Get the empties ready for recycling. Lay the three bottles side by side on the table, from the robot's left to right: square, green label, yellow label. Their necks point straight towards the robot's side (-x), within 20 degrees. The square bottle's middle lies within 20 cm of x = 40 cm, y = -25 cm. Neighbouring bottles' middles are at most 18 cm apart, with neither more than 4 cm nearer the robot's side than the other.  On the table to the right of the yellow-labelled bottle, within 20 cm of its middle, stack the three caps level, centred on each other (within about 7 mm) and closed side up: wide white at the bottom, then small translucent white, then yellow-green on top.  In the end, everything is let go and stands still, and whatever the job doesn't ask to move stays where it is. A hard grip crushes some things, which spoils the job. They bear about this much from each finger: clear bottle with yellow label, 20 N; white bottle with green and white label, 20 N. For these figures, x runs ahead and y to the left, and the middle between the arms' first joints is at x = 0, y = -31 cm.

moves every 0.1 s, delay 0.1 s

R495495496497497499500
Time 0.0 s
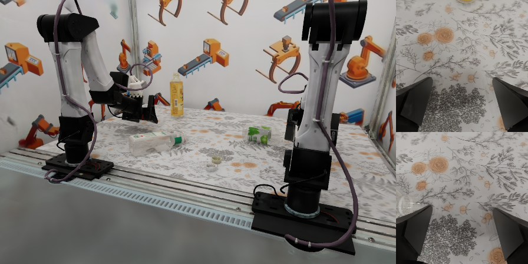C520 R597580452541543580589498455096 L449581508545543578589488455096

R491491493493494498500
R480479487485486494500
R471469483478478491500
R463465486470469489500
R460469485463463489500
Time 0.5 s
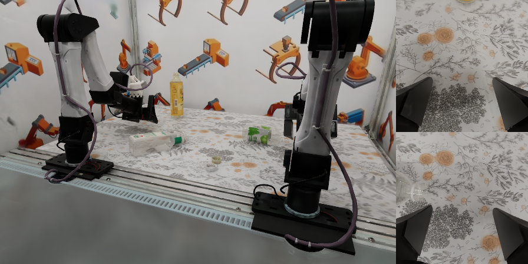C520 R593572449536549580593487466096 L449581508545543578589488455096

R460483484457458489500
R460491482455455490500
R461496488456452492500
R462500493458450493500
R463502503461447496500
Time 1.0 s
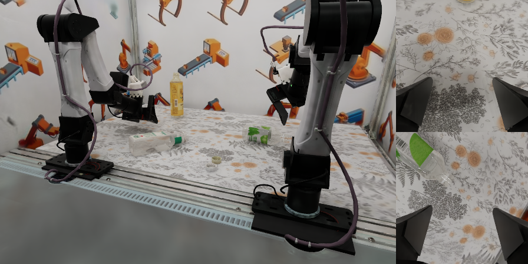C520 R581559452510576565592468523096 L449581508545543578589488455096

R463502509464446498500
R465507518468448501500
R466512520470451503500
R471519512474461505500
R476523504477470506500
